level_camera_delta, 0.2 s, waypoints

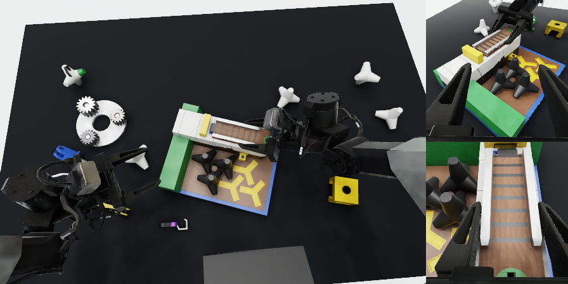R 79 591 208, -89 40 22, 25 0 97, 52. L -128 498 107, 89 9 44, 44 3 -90, 63. Camera 677, 0 95 30, 100 0 0

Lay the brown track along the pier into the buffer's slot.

R498501499500499501459 L500500500500500500501
